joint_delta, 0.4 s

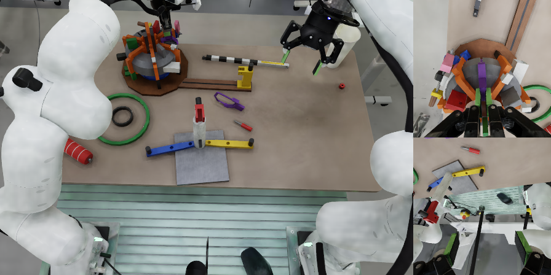R joints -12 -5 19 -98 24 69 25, 400 -241 333, -46 29 -84, -27 -95 -18, 82. L joints -30 30 12 -71 -6 101 59, 655 142 188, -1 0 -100, -97 -25 1, 10. Camera -150 0 1036, 44 0 -90, 2 -100 1

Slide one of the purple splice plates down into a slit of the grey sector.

R500500500500500500500501 L499499499481500519501490
